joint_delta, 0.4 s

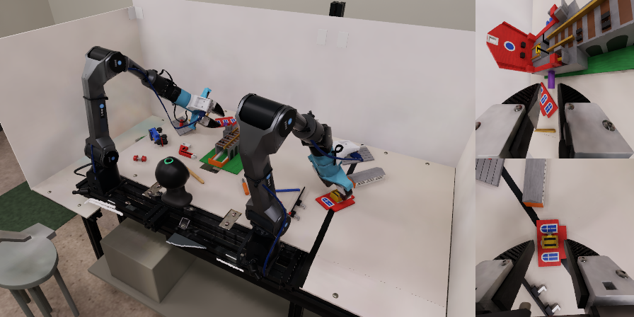R joints -14 76 -34 -19 28 35, 272 -387 193, 39 -25 -89, -53 -85 1, 55. L joints -9 101 -53 95 -27 -10, 429 125 222, 58 -53 -63, -73 2 -68, 28. Camera -543 -509 840, 71 40 -57, 49 -87 0

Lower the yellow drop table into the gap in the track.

R493528506484465513499 L500500500500500500501
